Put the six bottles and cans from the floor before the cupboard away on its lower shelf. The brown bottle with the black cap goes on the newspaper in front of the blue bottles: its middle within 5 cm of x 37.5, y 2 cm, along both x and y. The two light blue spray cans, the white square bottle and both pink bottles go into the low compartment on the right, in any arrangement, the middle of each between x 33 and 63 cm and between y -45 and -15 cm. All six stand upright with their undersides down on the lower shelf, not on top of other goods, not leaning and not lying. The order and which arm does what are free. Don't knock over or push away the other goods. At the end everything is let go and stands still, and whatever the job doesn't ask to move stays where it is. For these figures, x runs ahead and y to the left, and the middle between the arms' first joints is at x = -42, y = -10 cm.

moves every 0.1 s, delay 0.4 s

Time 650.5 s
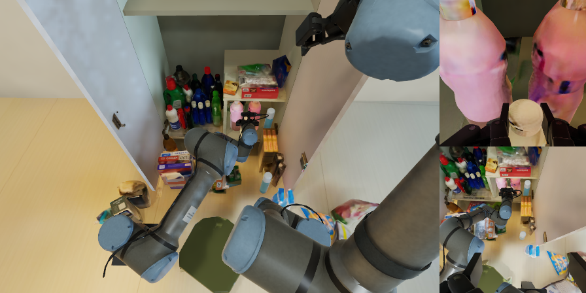C558 R546576360499588547600501500088 L530792490503555583600499497034

hold
hold
hold
hold
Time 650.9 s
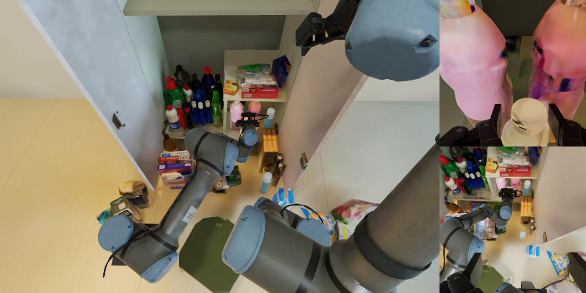C558 R546576360499588547600501500088 L530792490502555583600500497051

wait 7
L500498486
L500497471
L502496451500504500500
L506495443500509499500
L510500433500520500506
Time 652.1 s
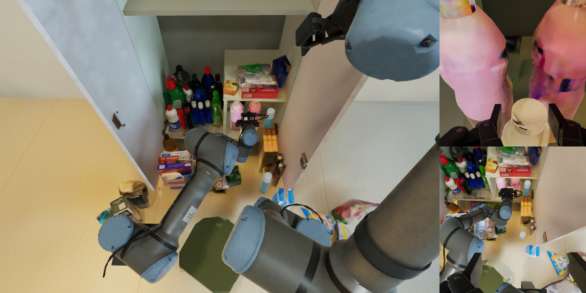C558 R546576360499588547600501500088 L530793489502555583600500497051

L513505429501527500506
L515509426502533500509
L515510427502533499500
L517511427501533499505
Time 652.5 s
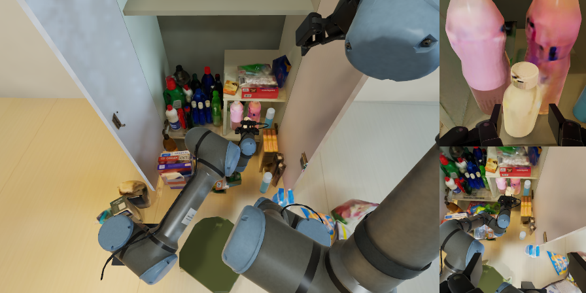C558 R546576360499588547600501500088 L530792473508555583600500490051

L517512427501532499500
L517516427501532499500
L517517426502532499500
L518518428502531498500
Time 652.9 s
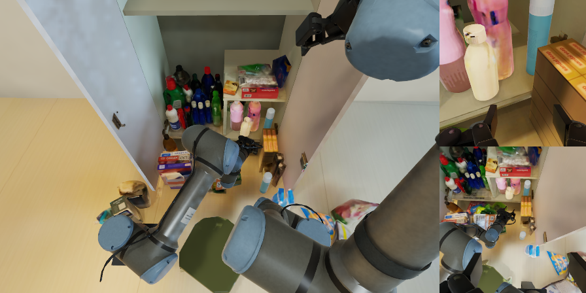C558 R546576360499588547600501500088 L536796443544554572586500448060

L518519430501530498500
L516517443501524498500
L513514453501520499500
L507507475500510499500
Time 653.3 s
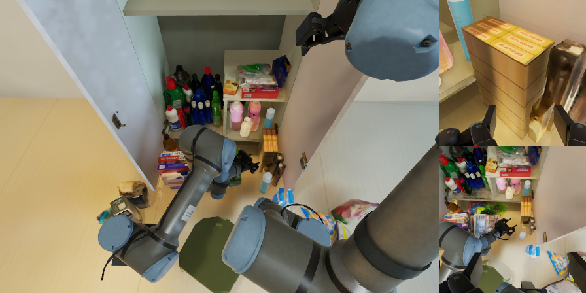C558 R546576360499588547600501500088 L541801420567552553562500422061

L503503488500505500500
hold
hold
hold
